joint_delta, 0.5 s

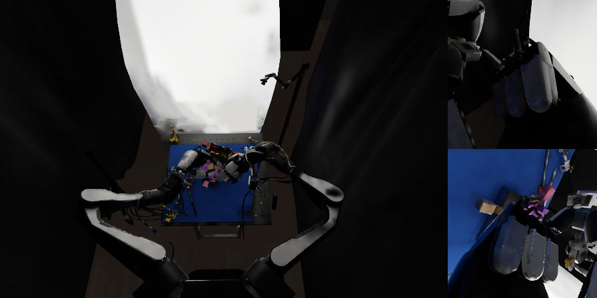R joints -6 -67 70 20 -51 4, 363 -6 169, -18 98 4, -41 -12 90, 11, tips 47 92 64, 49 54 69, 27 75 4, 40 74 -11, 54 71 -26. L joints 39 -57 46 -25 -57 40, 405 13 195, -13 -99 7, 91 -9 39, 21, tips 30 -98 70, 28 -53 73, 13 -73 13, 26 -76 -3, 41 -77 -15. Camera -139 -24 1206, 53 0 -85, 0 -100 0

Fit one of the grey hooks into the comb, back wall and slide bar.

R500502497498503501515t500504501i500497501 L500499500500500501479t500500500i500500500m500500500
